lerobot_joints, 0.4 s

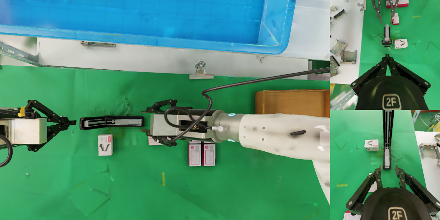R joints 93 -64 -84 42 -55 -60 -3, 428 -11 39, 2 67 -74, 100 -4 0, 47. L joints -106 57 78 -19 66 89 22, 433 181 91, 0 -56 -83, -100 3 -2, 0. Camera 467 -11 679, -1 -9 -100, -2 -100 9
{"right_j1.pos": 93.3, "right_j2.pos": -64.4, "right_j3.pos": -84.1, "right_j4.pos": 41.9, "right_j5.pos": -54.5, "right_j6.pos": -59.7, "right_j7.pos": -3.1, "right_grip.pos": 49, "left_j1.pos": -106.3, "left_j2.pos": 56.5, "left_j3.pos": 77.7, "left_j4.pos": -18.6, "left_j5.pos": 65.8, "left_j6.pos": 88.8, "left_j7.pos": 21.6, "left_grip.pos": 0}

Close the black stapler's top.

{"right_j1.pos": 92.5, "right_j2.pos": -64.6, "right_j3.pos": -84.3, "right_j4.pos": 43.1, "right_j5.pos": -54.9, "right_j6.pos": -57.8, "right_j7.pos": -2.2, "right_grip.pos": 49, "left_j1.pos": -106.3, "left_j2.pos": 56.5, "left_j3.pos": 77.6, "left_j4.pos": -18.6, "left_j5.pos": 65.7, "left_j6.pos": 88.7, "left_j7.pos": 21.6, "left_grip.pos": 0}
